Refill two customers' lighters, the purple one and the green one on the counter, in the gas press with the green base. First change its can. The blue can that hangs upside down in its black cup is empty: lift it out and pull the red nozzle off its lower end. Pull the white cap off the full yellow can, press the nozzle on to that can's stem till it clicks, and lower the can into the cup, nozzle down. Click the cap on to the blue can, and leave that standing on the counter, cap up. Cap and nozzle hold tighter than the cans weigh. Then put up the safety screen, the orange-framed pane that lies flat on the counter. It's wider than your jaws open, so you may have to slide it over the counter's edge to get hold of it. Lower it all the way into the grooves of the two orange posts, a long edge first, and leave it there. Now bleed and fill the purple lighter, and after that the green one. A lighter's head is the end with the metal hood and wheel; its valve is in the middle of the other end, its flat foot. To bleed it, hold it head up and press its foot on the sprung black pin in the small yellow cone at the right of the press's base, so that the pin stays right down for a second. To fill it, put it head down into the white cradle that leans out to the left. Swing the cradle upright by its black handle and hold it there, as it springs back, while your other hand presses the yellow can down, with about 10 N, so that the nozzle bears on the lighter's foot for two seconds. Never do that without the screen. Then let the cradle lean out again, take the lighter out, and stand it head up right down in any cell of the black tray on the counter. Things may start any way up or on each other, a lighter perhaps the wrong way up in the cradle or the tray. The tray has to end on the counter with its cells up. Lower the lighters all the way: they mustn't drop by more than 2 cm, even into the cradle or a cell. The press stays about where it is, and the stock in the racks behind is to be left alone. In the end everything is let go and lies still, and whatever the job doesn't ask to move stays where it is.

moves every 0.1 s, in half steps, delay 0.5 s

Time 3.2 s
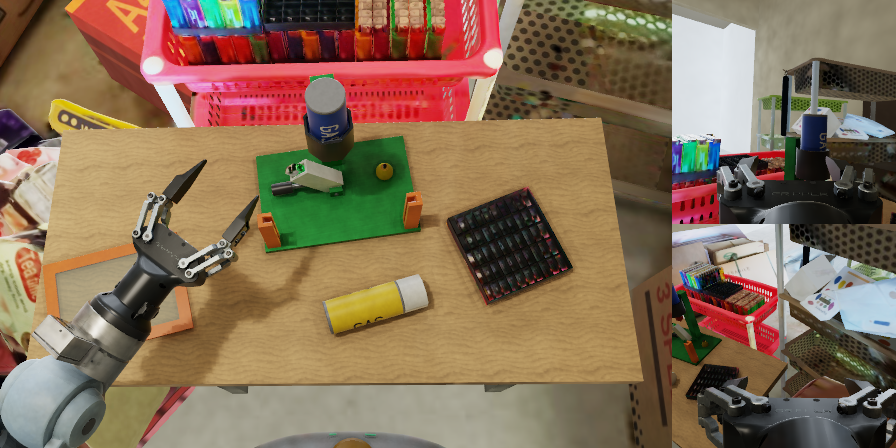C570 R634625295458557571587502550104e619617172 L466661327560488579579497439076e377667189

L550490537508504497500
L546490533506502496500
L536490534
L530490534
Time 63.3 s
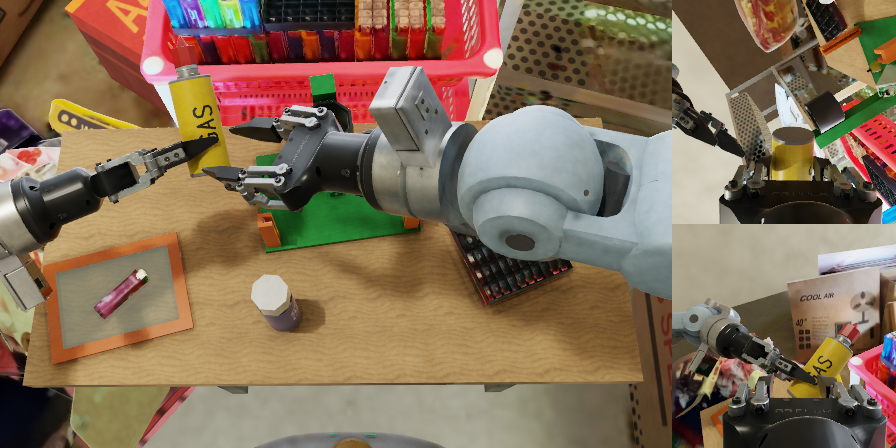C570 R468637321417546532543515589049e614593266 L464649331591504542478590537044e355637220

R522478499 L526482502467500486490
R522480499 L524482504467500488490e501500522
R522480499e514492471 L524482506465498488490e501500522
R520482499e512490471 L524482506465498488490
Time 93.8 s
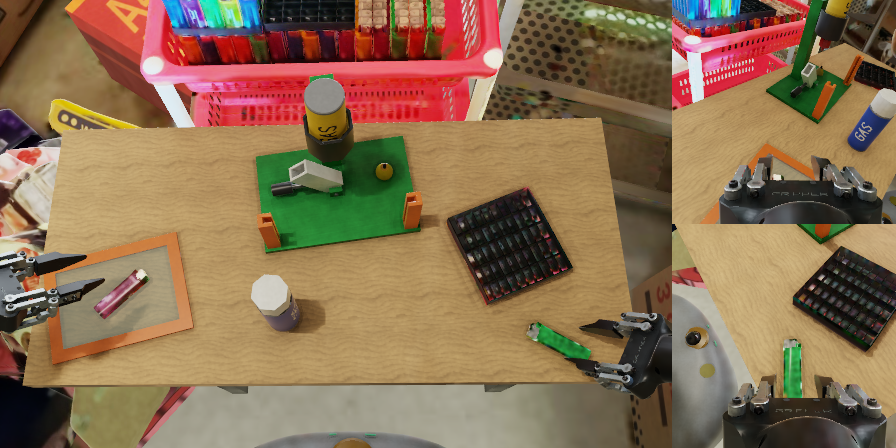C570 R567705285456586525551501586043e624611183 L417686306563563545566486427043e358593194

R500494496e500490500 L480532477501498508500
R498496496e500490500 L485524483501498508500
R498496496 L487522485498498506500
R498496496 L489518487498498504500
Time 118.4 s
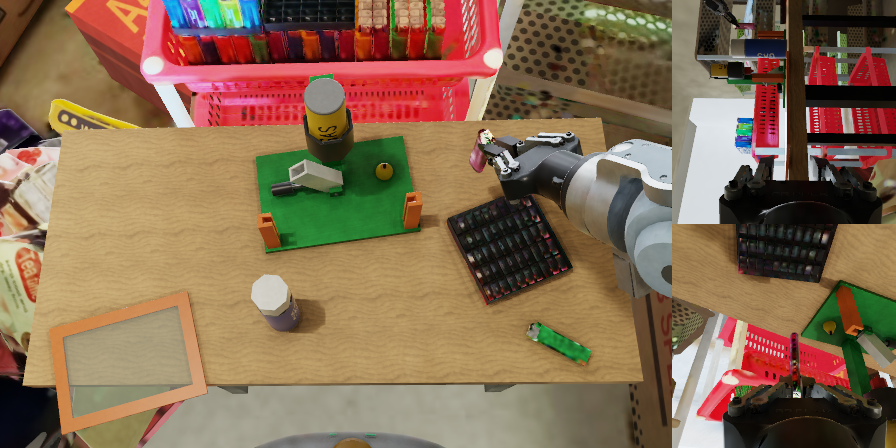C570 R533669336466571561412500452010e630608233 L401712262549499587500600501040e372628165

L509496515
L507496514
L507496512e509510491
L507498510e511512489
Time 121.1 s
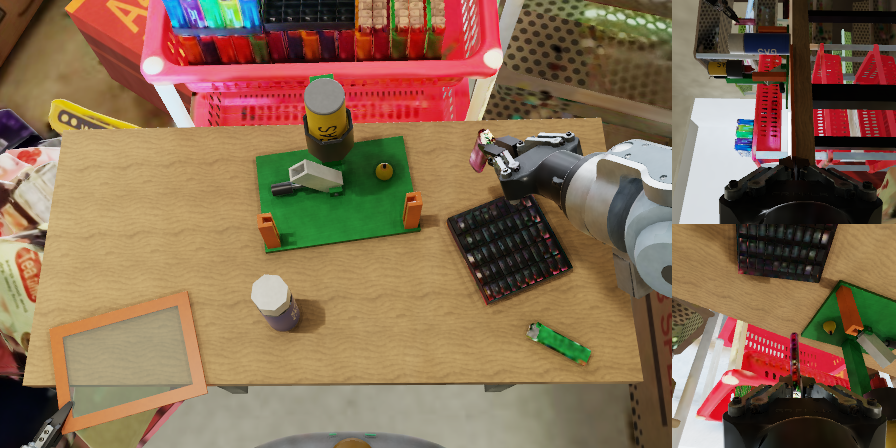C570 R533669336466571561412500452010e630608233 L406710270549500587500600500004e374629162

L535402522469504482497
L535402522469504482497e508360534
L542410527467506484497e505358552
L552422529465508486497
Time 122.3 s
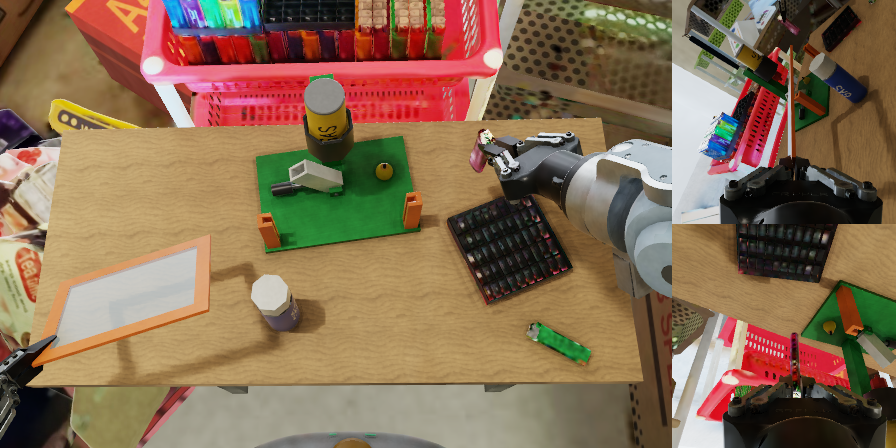C570 R533669336466571561412500452010e630608233 L423665286558542570523574437004e379563179

L560486534478512499497e482504535
L561480542478512499497
L557482538480512499497
L555486541480510499497
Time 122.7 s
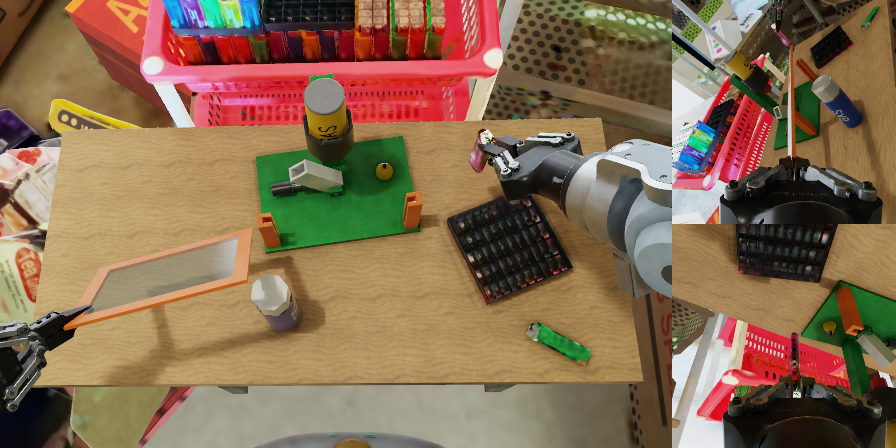C570 R533669336466571561412500452010e630608233 L432662292561551560521563425004e380555190

L559486544478510499497e465524570
L555484543480510499497e465528570
L555480545480508495496
L555482549478506495497
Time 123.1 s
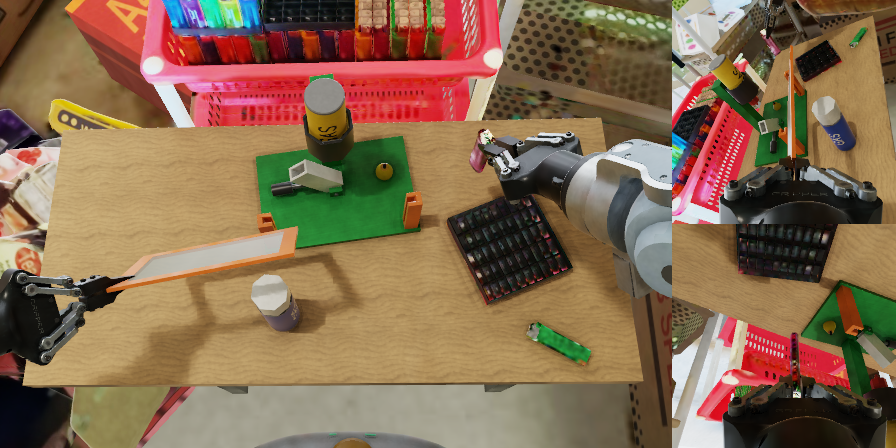C570 R533669336466571561412500452010e630608233 L443660299566560545515548414004e377554201

L557484550480504495496
L557484550480500495496
L551486547480498495496
L545486543482498495496
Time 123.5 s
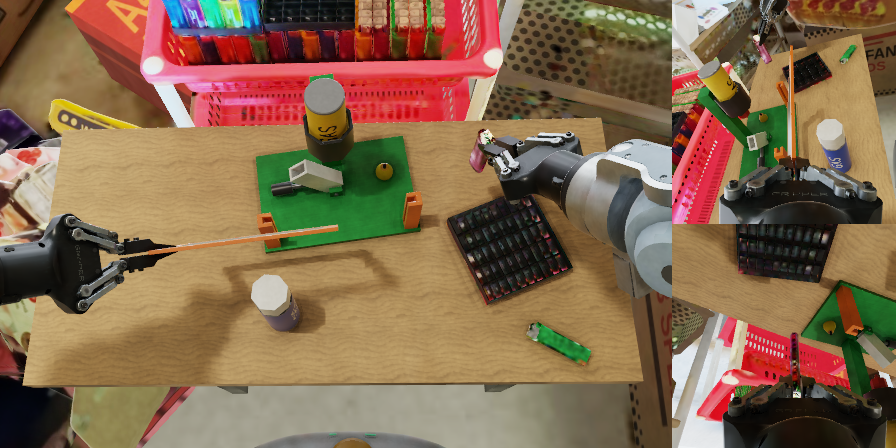C570 R533669336466571561412500452010e630608233 L456658307569567528510529405004e373557218

L534490534486498497497
L524504527492500499496e511506545
L517516521494500498497e503512540
L515518515494498496497
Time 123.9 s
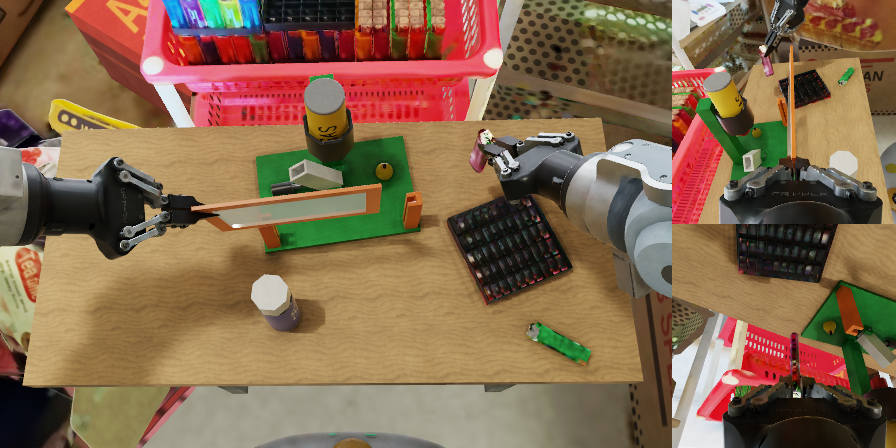C570 R533669336466571561412500452010e630608233 L466655315571568518511515402004e374557233

L513512513
L511510511498500498497
L509506511
L509506511498498498497
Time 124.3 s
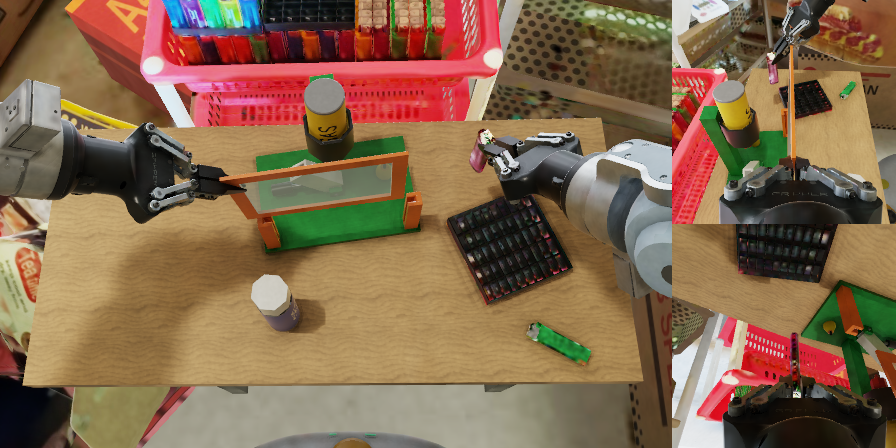C570 R533669336466571561412500452010e630608233 L471656320572568512512505401004e378557244

L509506509
L509506509
L509506509500500500496
L507502510
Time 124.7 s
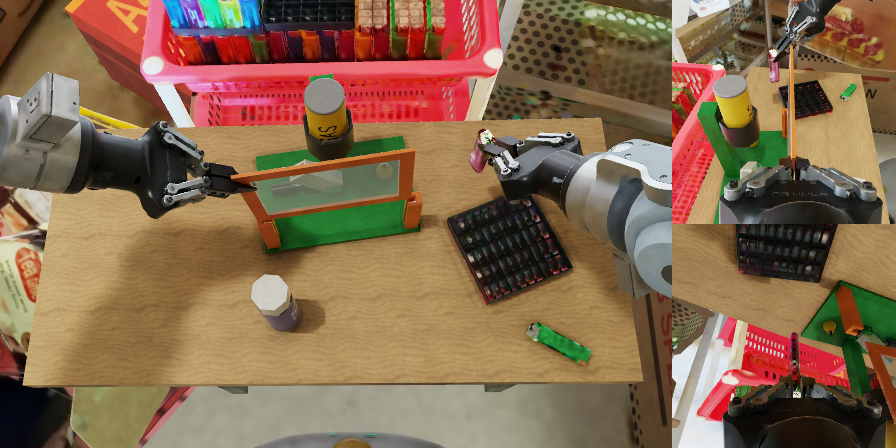C570 R533669336466571561412500452010e630608233 L473659321573568511513502401004e378558248

L503498508
L502496504
L504496504
L504496504
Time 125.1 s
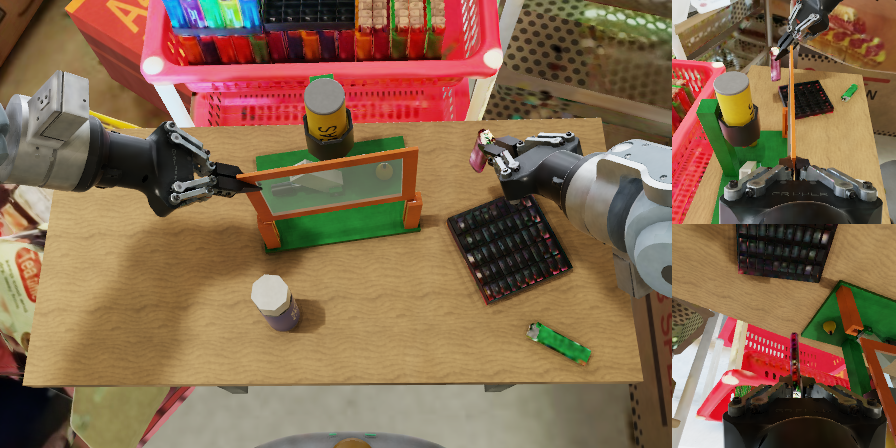C570 R533669336466571561412500452010e630608233 L474660322572568510513501401004e379558250

L504496504
L502496504
L502496504
L502498504
L502498504
L502498504
L502498504
L502498502
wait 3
L500502502
L500504502498498498496
L500508500
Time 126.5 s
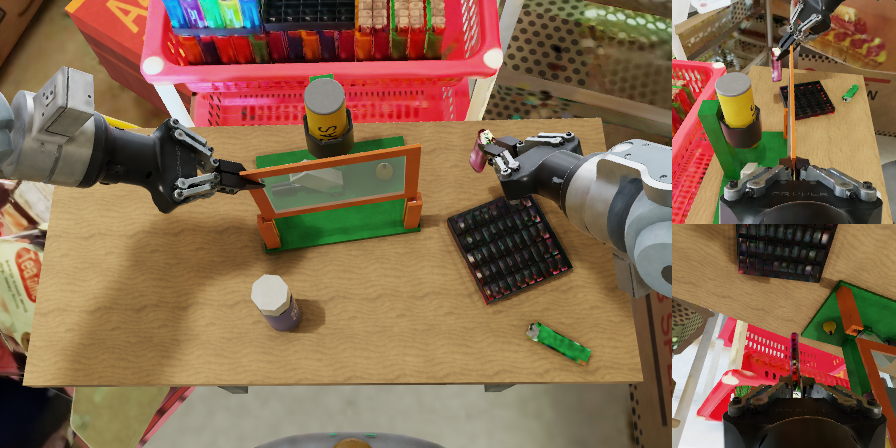C570 R533669336466571561412500452010e630608233 L474660323573568511513501401004e380558251

L498512500
L498512502
L498514500
L494508500
L490504499500500502497
L494502500500500504496
L500500500500500506496
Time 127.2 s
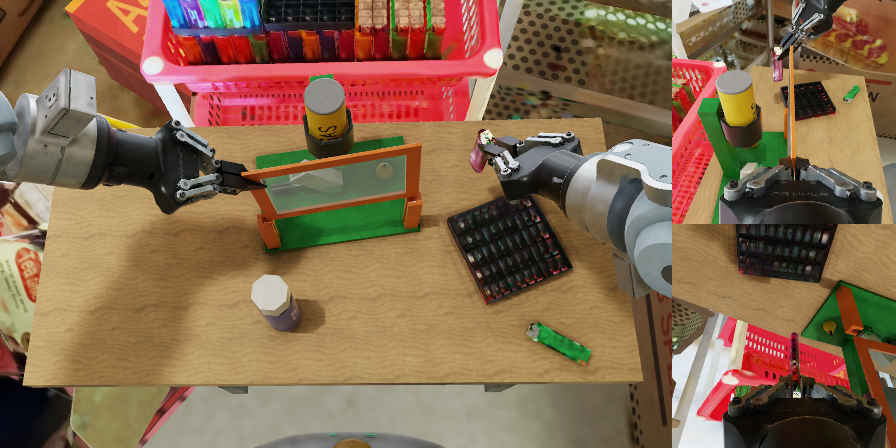C570 R533669336466571561412500452010e630608233 L474662323573567510514500401004e380559252

hold
L502500500500500504496
L502502502498500504497
L504502502498500506497
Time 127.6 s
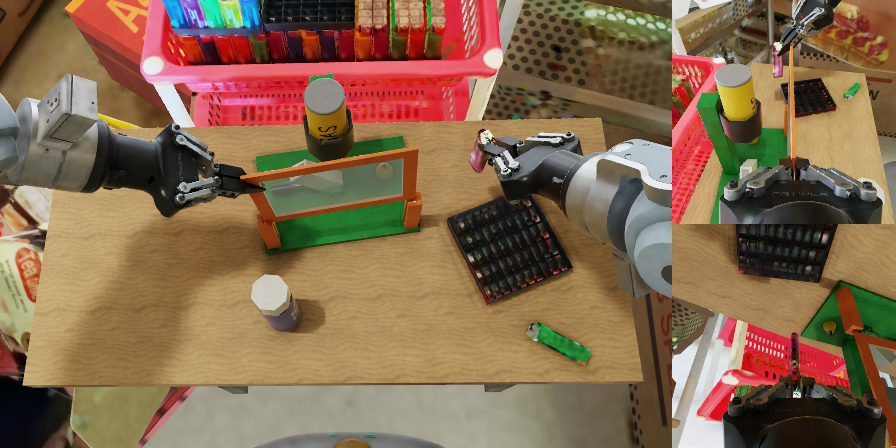C570 R533669336466571561412500452010e630608233 L473663323573568510514500401004e380559253

L502504502
L500508500
L500506500
hold
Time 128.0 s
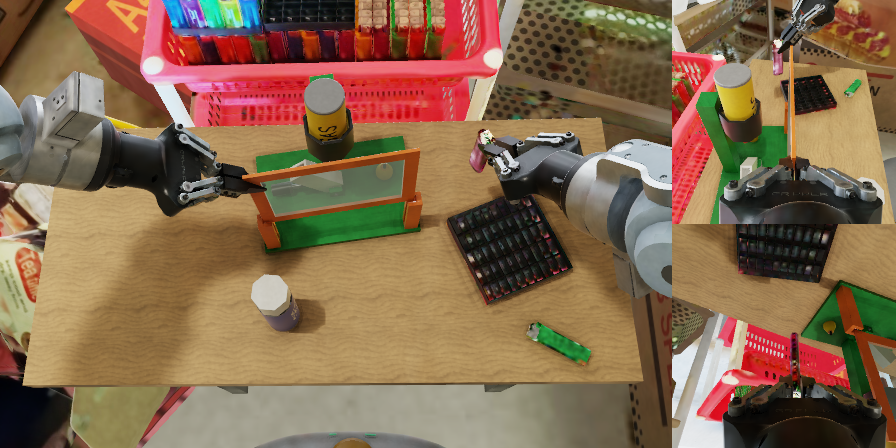C570 R533669336466571561412500452010e630608233 L474663323571570510514500401004e381558253

hold
hold
L500512500
L500524500
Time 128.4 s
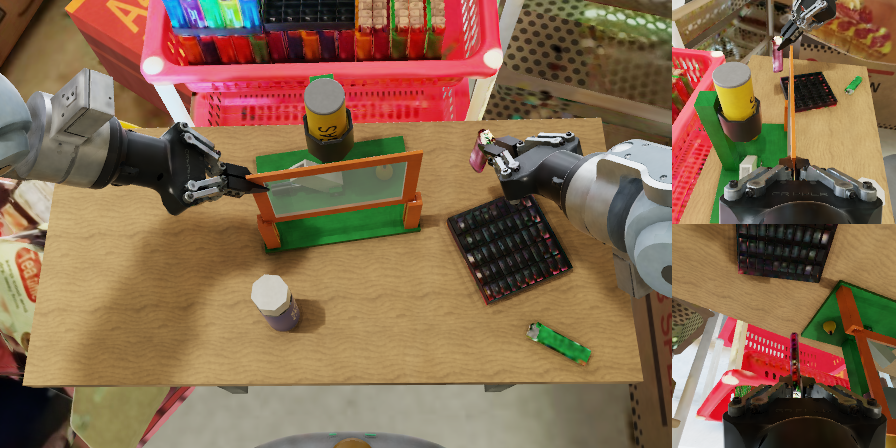C570 R533669336466571561412500452010e630608233 L475664323569571510514500401004e382557254

L500540500
L500550500
L498552500
L498544500e491528523
L498536500e489526519
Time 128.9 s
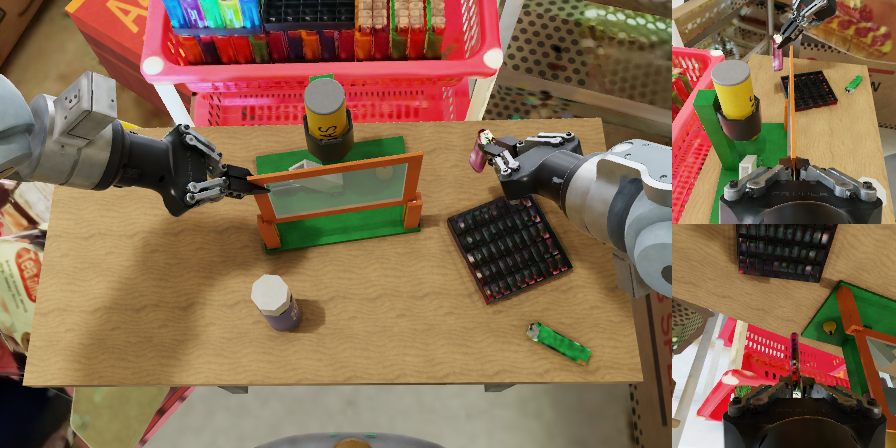C570 R533669336466571561412500452010e630608233 L475666323569571510514500401004e383558256

L500520500
L500516500
L500516500
L498518500
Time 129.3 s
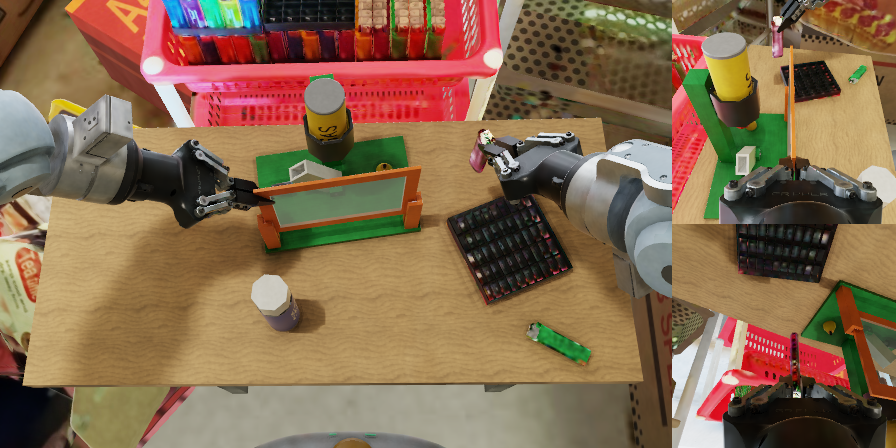C570 R533669336466571561412500452010e630608233 L475676323569572510514500401004e383562261

L498514500
L498512500
L500510500
L500512500
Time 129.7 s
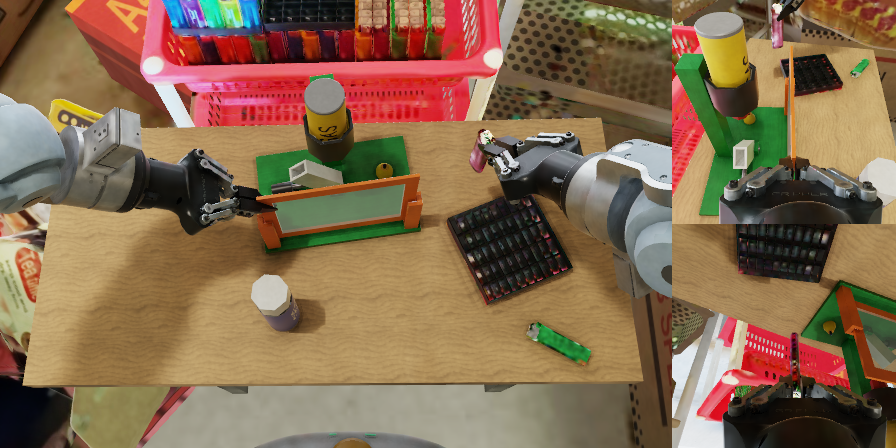C570 R533669336466571561412500452010e630608233 L475680323569571510514500401004e382564263

L498512500
L498508500
L500504500
hold
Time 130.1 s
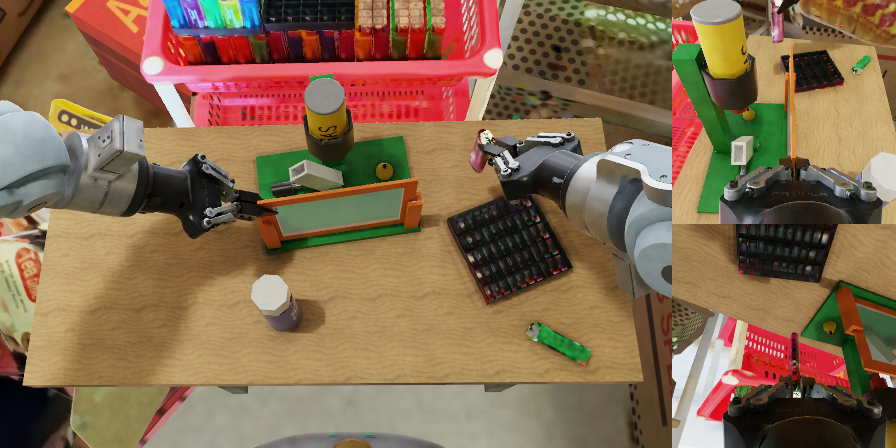C570 R533669336466571561412500452010e630608233 L475682323569571510514500401004e382566264

hold
hold
hold
hold
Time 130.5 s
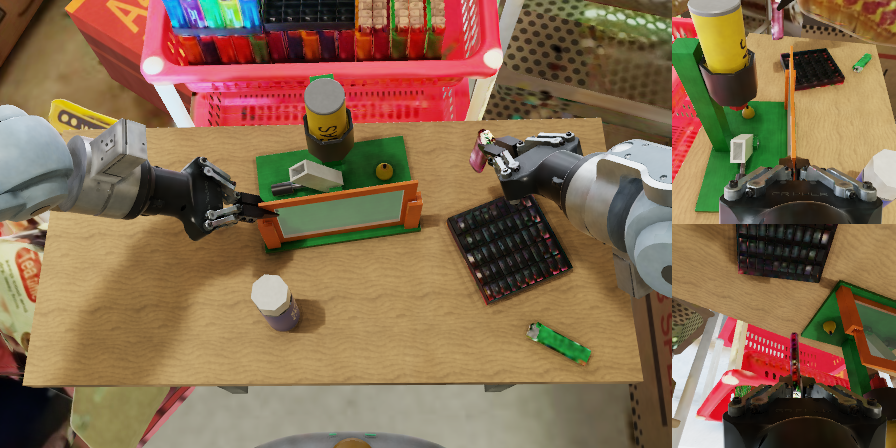C570 R533669336466571561412500452010e630608234 L475683323569571510514500401004e382566265

R479508509500484500491 L498502500500502500527
R459516517500466500491 L498502500500502500527
R459526521500464500491 L492494499500500500521
R463526522498466500491 L488486497500500500506
R459526521498464500491 L482482495
R460522525500464498491 L482484495
R461524523498464498491e472472566 L482484495
R460522525500464500491e467470570 L482482495
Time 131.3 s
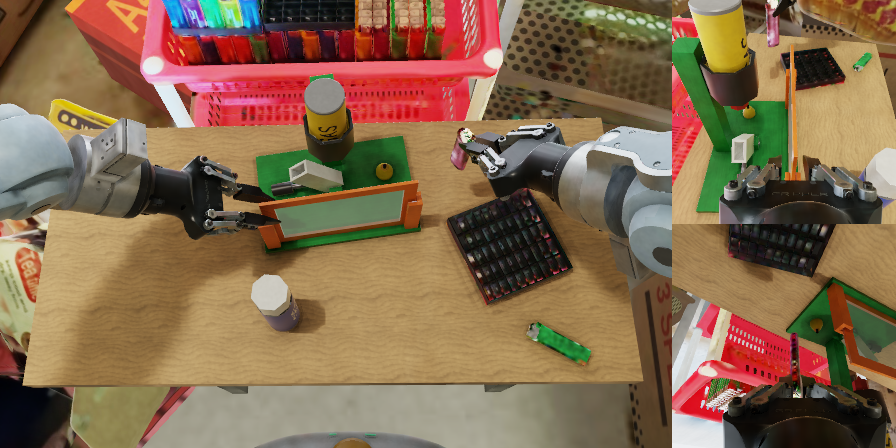C570 R526671338454570554424500435009e629607239 L475684323569571510514501401029e382566265

R466522528500466498491 L482482495
R468520526500468498491 L484484495
R479514521500480500491 L490490497
R493522514500492500491 L492494497
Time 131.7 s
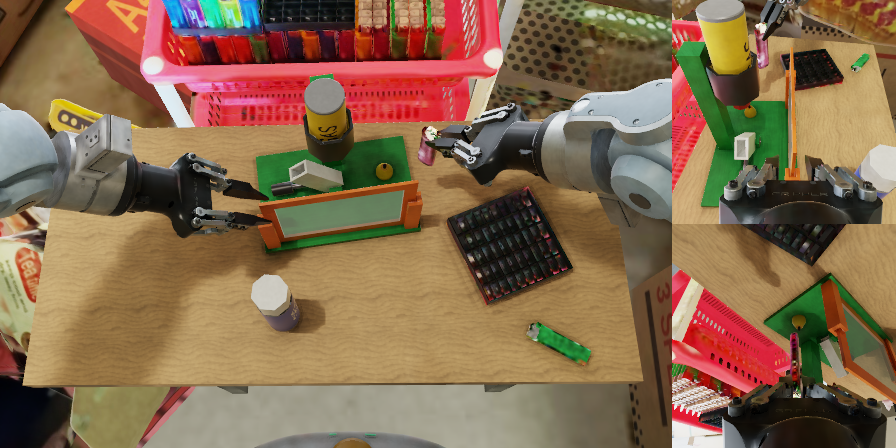C570 R515676341439571536448499414009e624604252 L471680323569571510514501401029e380565261

R496528506500494500491 L494494496
R494530502498494498491 L494494496
R496524504498496498491 L494494496
R496518504500496500491 L494496496
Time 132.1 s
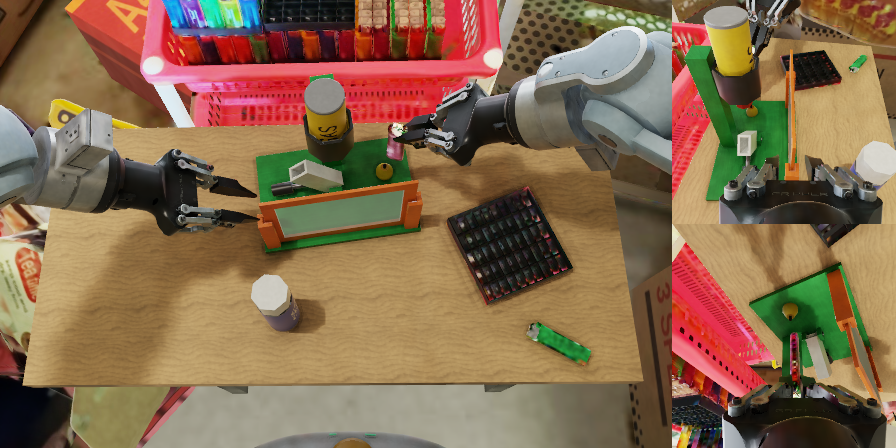C570 R509679344433571524466500406009e618601263 L469677323569571510514501401029e379564258

R498516502 L496496496
R498514500500498500491 L496496496
R496512502 L496496496
R498514502500496500491 L496498496
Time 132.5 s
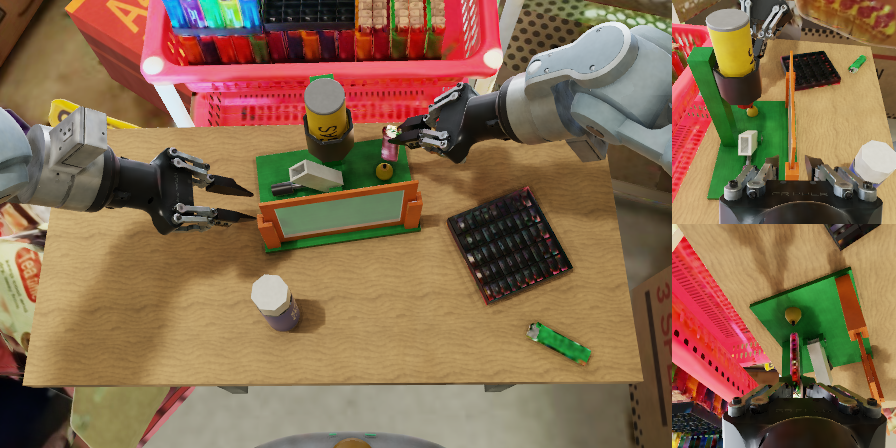C570 R507683345433571521469500405009e616602266 L468677323569571510514501401029e378564257

R498514502 L496498496
R500510502 L496498496
R500506500 L496498496e491506493
L498498496
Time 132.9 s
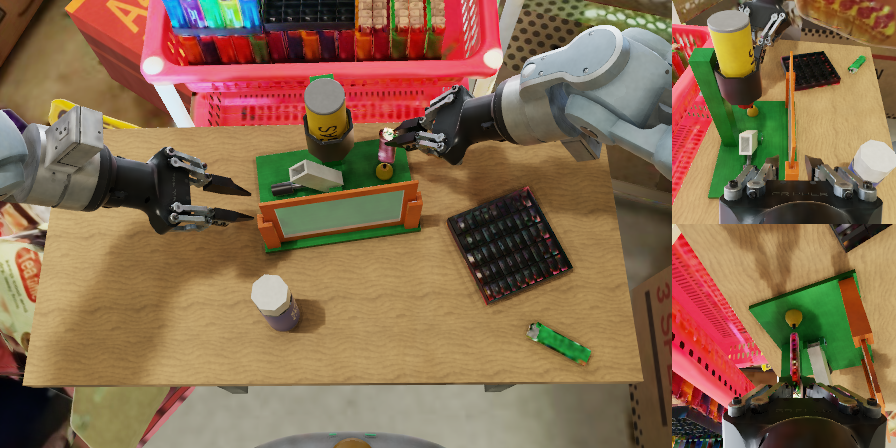C570 R507685345432571521471500404009e615602268 L468676323569571510514501401029e378564257

hold
hold
hold
hold
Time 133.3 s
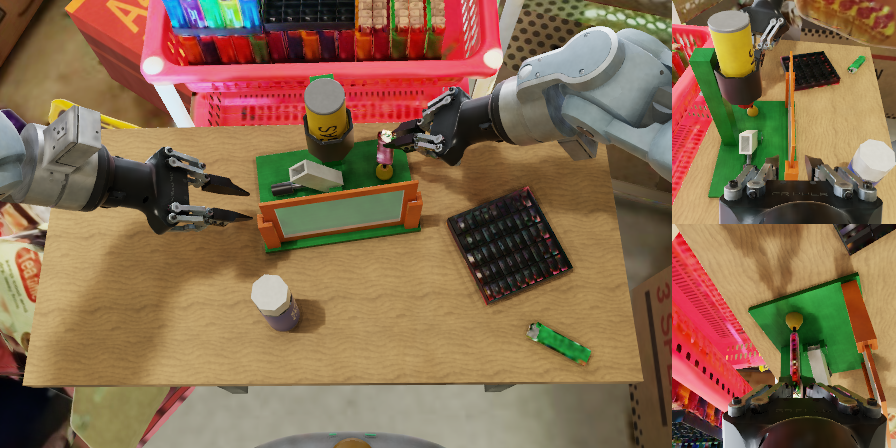C570 R506686345432571519472500404009e615603269 L467676322569571510514501401029e378564256

hold
hold
hold
hold
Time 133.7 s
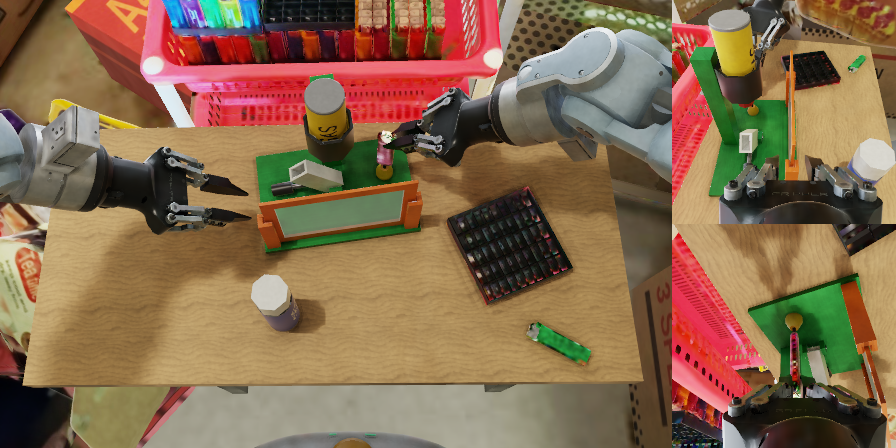C570 R506687345432571519472500404009e615603269 L467676322569571510514501401029e377564256

R500504500
R500508500
R500512500
R500512500
R500512500
R500510500
R502512498
R504512496
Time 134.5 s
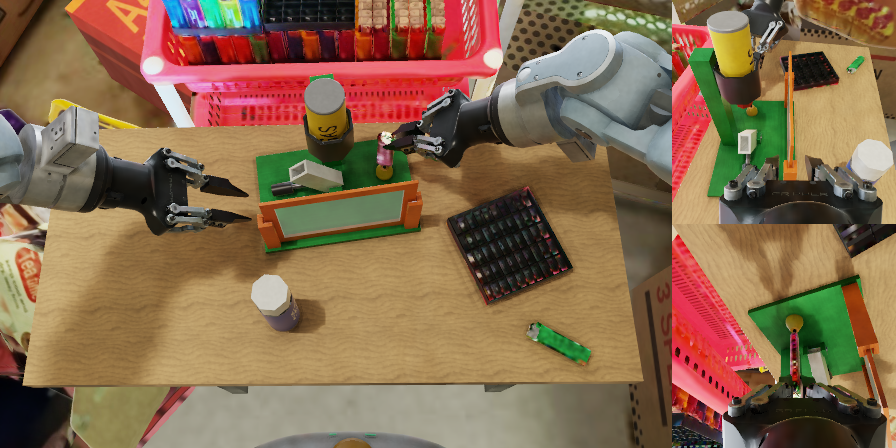C570 R506688345432571519472500404009e615603269 L467676322569571510514501401029e377564256

R506514494
R508516493
R508514493
R506514494
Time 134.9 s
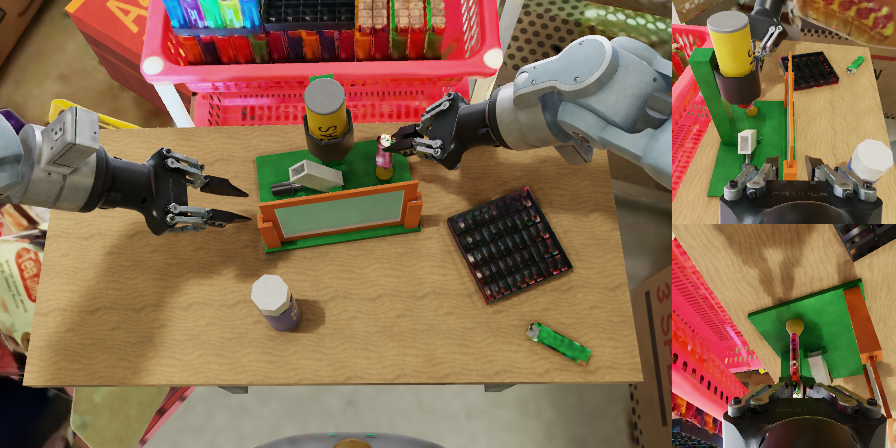C570 R506690345432570520472500404009e614604269 L467676322569571510514501401029e377564256

R506514494
R506514494
R506514494
R506514494
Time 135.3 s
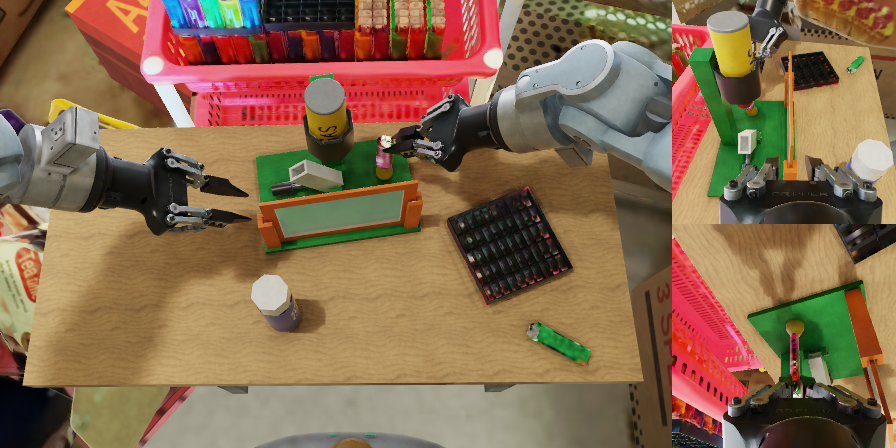C570 R506690345431570520473501404009e615604269 L467676322569571510514501401029e377564256

R506514494
R506514494
R506514494
R506514494
R508514493
R508514493
R506514494
R506514494
R506514494
R508514493
R508514493
R506514494
R506514494
R506514494
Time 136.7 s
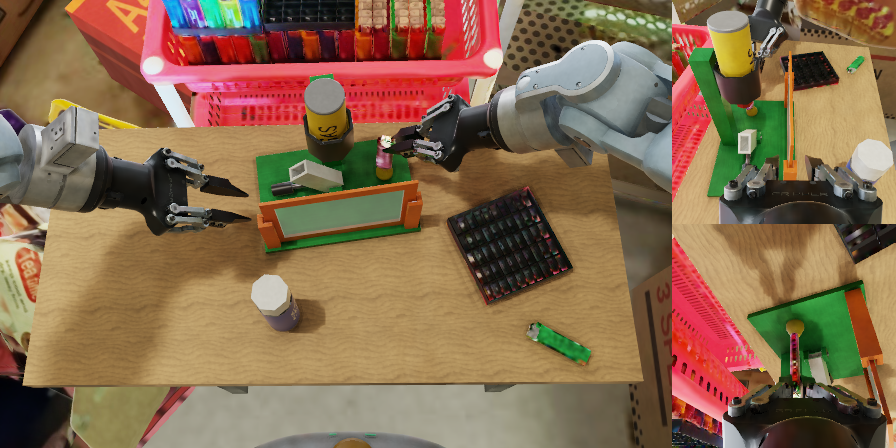C570 R506690345431570520473501404009e615604269 L467676322569571510514501401029e377564256

R508514493
R508514493
R506514494
R506514494
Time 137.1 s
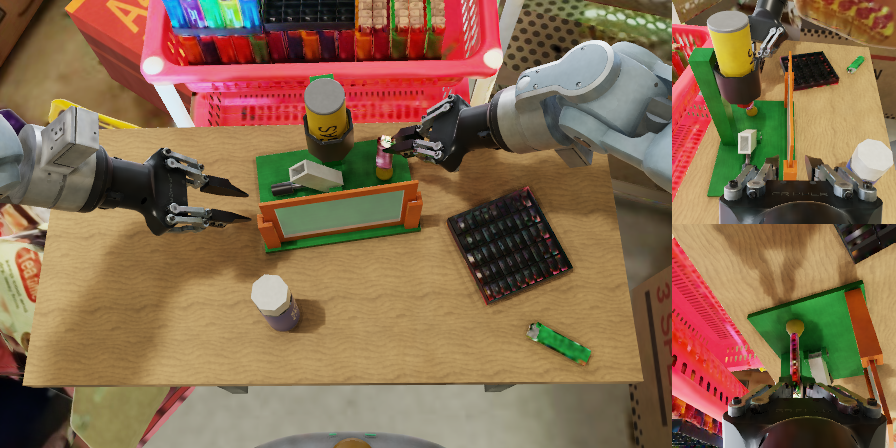C570 R506690345431570520473501404009e615604269 L467676322569571510514501401029e377564256

R508514493
R508486493 L502488494493496488500
R506456494 L503476488486492477500
R507432490495502508491 L501472490486488473500
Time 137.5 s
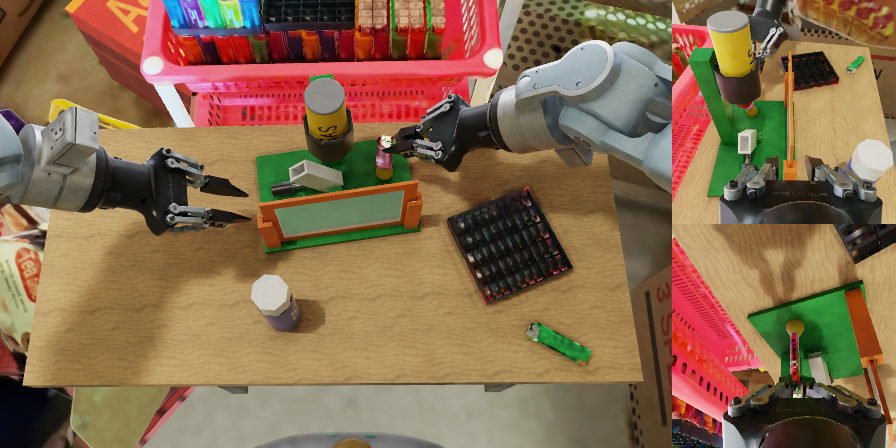C570 R506690345431570520473501404009e615604269 L467676322569571510514501401029e377565255

R507422486491504521491 L501474490486488475500
R509448491495504516491 L502484494491494485500
R509452489493506520491 L501482492491494483500
R511440479488508531491 L503474490486490475500
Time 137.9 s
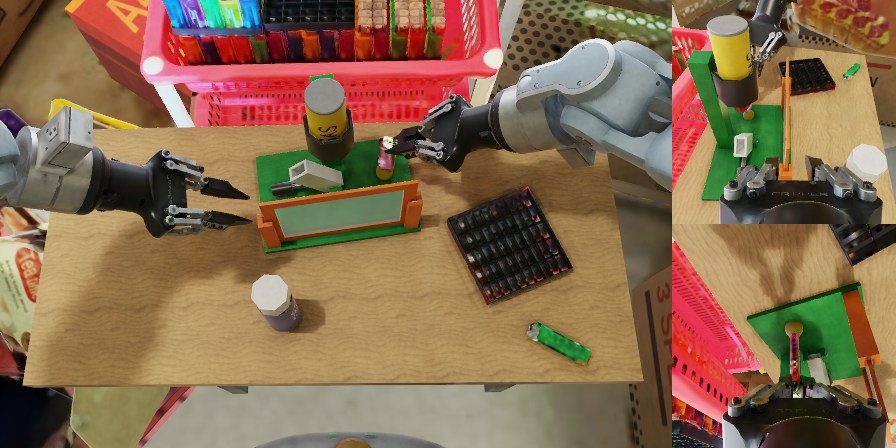C570 R508688344432571519472499404009e616604267 L468673320575566508516494401029e374567254

R521438479486510533491 L503474486484488473500
R518438475486510533491 L503474484484490473500
R512440473486510533491 L505474480484490473500e468548470
R510442471486510535491 L505478480484490473500e468550468
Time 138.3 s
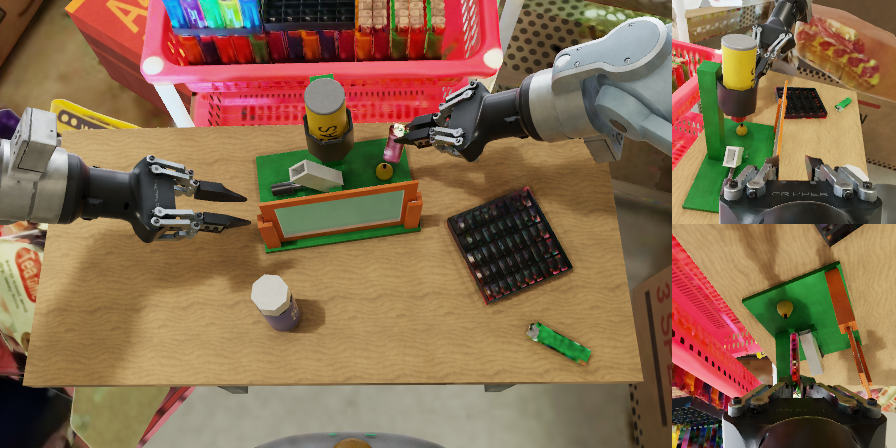C570 R509676342424562517470490405009e620603260 L468668318583554508520484403029e369572250

R502448466486508535491 L509476477484490473500
R498452464486508533491 L509476477484490473500
R487456457486508533491 L506478476482490473500
R483460455486508533491 L506478476482490473500
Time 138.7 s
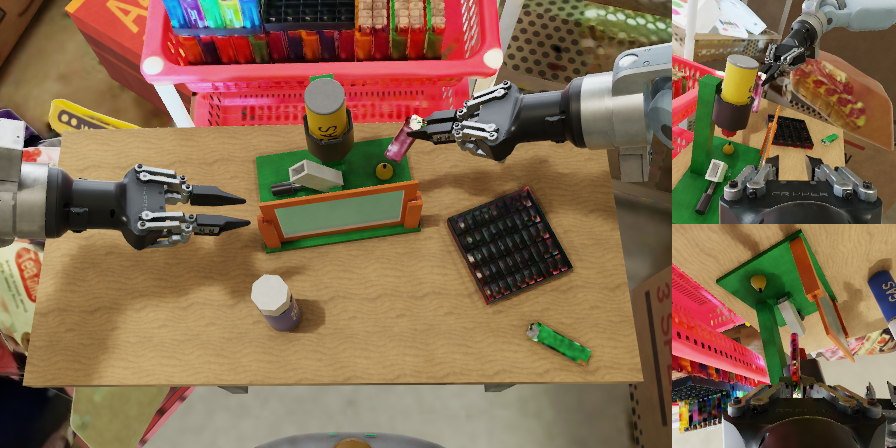C570 R514661337411541519467470411009e625606250 L469661315593536510523467408029e362581244

R475466450486508533491 L506480474484490473500
R468472446486510535491 L506480474484490473500e479554459
R464476440484508535491 L506478474484490471500e481556455
R462478438484508533491 L508476473484490471500
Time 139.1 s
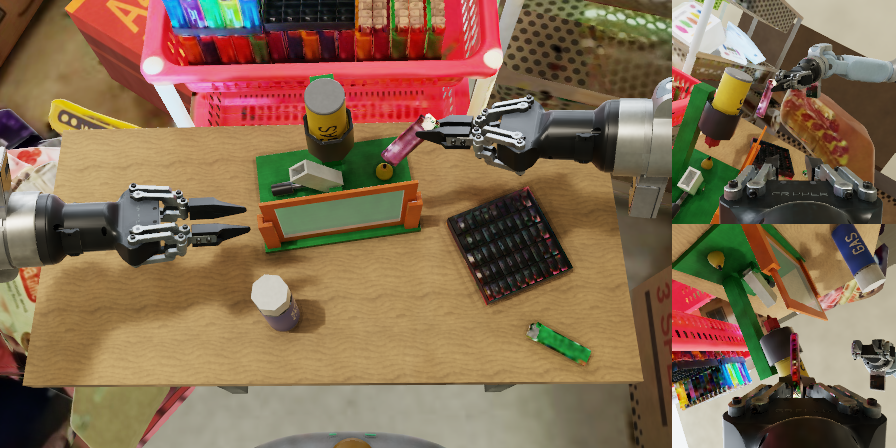C570 R514653331405523522470455416009e628609242 L470656311597520514522454414029e358589238

R462476440484508533491 L508478473482490473500
R462476438484506535491 L506476476482490473500
R462476440484508535491 L507474478484490473500
R460476438484508535491 L506476476486490473500
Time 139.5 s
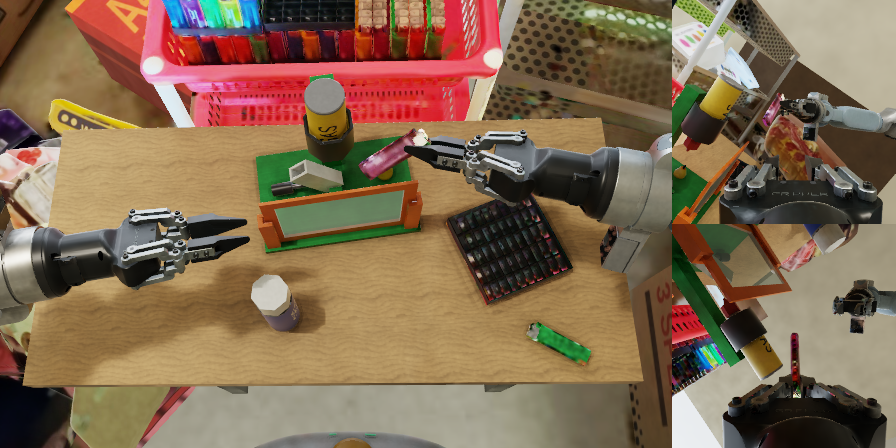C570 R509646322404501528477441423009e630611235 L471651306598503519517441421029e354599230

R458476437484506535491 L515474477486490473500
R462476440484506533491 L521476483484490475500
R475486462489502519491e492500537 L515484491489494485500
R489494481494498506491e494488524 L522490501496498494500
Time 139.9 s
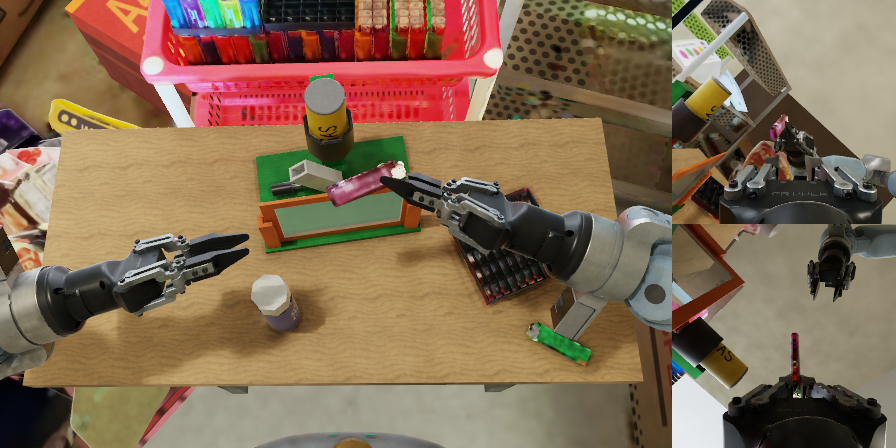C570 R502640311410479537489428432009e630614234 L472646301595484529509428431029e352609222

R498494496 L531492512
R498494498 L529480514e517596461
R500494498 L517486509
R500494498 L514492507
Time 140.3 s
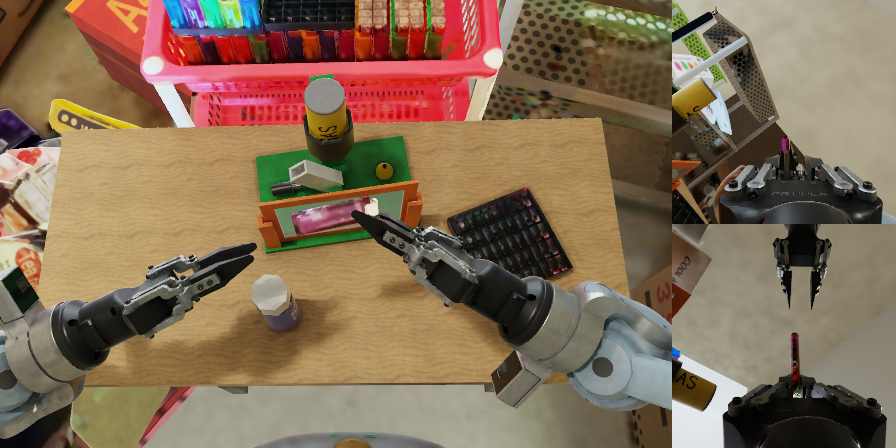C570 R496637302416467543500421439009e629616238 L475642298590474535502422438029e353620215

R500494500 L516496507
R500494500 L514494507
R500494498 L512496507
R500496498 L510498505
